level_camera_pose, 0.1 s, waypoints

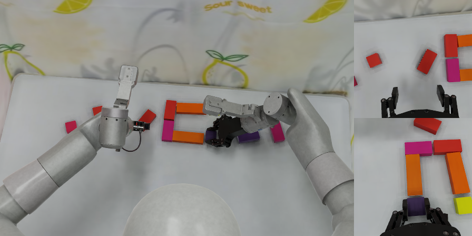R 98 1342 547, -63 78 5, 9 1 100, 29. L -126 1280 554, 4 90 42, 99 0 -11, 69. Camera 1382, 0 91 41, 100 0 0
R524835387437578505509501600029 L468820389504590542599500489069

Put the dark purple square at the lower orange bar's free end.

R524838387437578505509501600000 L468820389504591542599500489071
